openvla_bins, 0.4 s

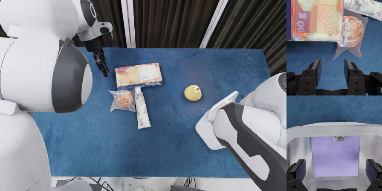R 310 106 708, 0 39 92, -85 49 -20, 79. L -160 -104 855, 25 78 57, 15 55 -82, 32. Camera 853, 0 -37 -93

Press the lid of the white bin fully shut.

122 95 70 127 126 126 238 128 128 128 128 128 128 95
